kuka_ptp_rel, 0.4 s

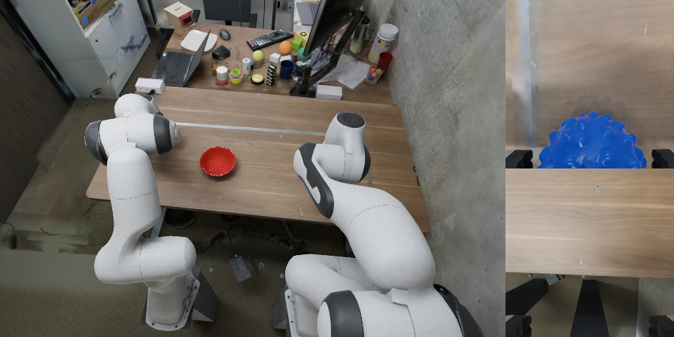R joints 0 -38 1 -159 1 120 44, 324 -244 307, -2 0 -100, 3 -100 0, 78. L joints 11 43 7 -104 -10 147 72, 607 452 34, 0 -1 -100, -2 -100 1, 78. Camera -164 -37 1103, 53 4 -85, 9 -100 2

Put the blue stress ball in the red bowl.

L: PTP_REL {A1 0.23, A2 -0.05, A3 -0.24, A4 0.00, A5 0.31, A6 -0.01, A7 -0.23}
